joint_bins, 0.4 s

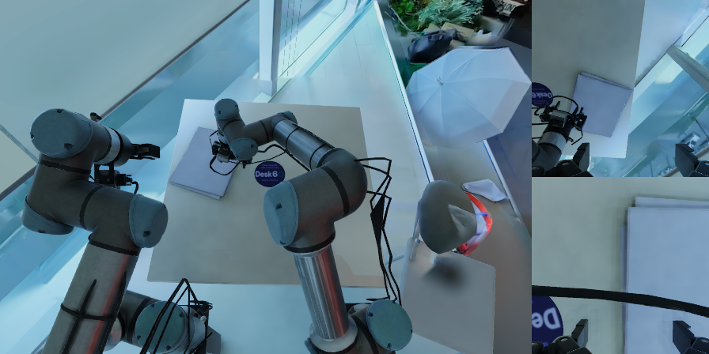R joints 115 -49 79 -120 -90 42, 592 141 37, 0 0 -100, 30 96 0, 87. L joints 73 -127 112 -102 -82 -16, 367 349 424, 47 1 -89, -2 100 0, 88. Camera -83 45 1087, 50 -2 -86, -1 -100 2

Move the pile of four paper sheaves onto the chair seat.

128 128 130 126 128 129 127 128 128 128 128 128 128 255
